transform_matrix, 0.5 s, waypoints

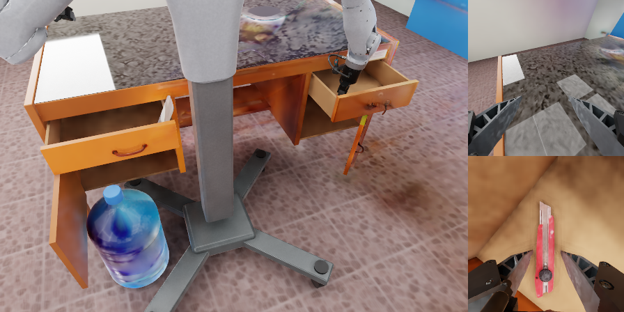R 126 -586 -162, 8 7 -99, 68 -73 1, 48. L 355 405 183, 75 -30 -59, -38 -93 0, 83. Camera -839 177 596, 69 -21 -69, -29 -96 0
right matrix: 0.728 0.681 0.079 0.126 0.678 -0.732 0.066 -0.586 0.103 0.005 -0.995 -0.162; gripper: 0.048
left matrix: 0.550 -0.378 0.745 0.355 -0.227 -0.926 -0.302 0.405 0.804 -0.003 -0.595 0.183; gripper: 0.083

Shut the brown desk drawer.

right matrix: 0.728 0.680 0.085 0.127 0.677 -0.733 0.068 -0.587 0.108 0.008 -0.994 -0.085
